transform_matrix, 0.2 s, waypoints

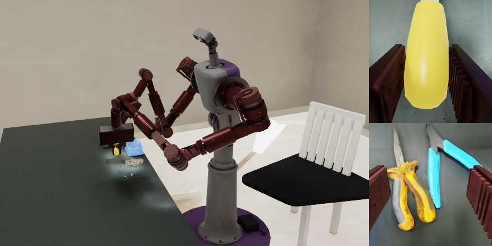R 500 -244 108, 56 3 -83, 6 -100 0, 51. L 547 -61 31, -1 -37 -93, -100 1 1, 25. Base. Camera 762 1707 820, -29 -89 -34, -95 31 0
right matrix: 0.827 0.065 0.558 0.500 0.055 -0.998 0.035 -0.244 0.559 0.002 -0.829 0.108; gripper: 0.051
left matrix: -0.007 -1.000 -0.008 0.547 -0.931 0.009 -0.365 -0.061 0.365 0.005 -0.931 0.031; gripper: 0.025
base: 0.000 0.000 0.000

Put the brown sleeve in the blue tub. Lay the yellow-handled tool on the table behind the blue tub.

right matrix: 0.816 0.064 0.574 0.504 0.054 -0.998 0.034 -0.258 0.575 0.003 -0.818 0.109; gripper: 0.050
left matrix: -0.007 -1.000 -0.008 0.549 -0.931 0.009 -0.365 -0.062 0.365 0.005 -0.931 0.016; gripper: 0.040
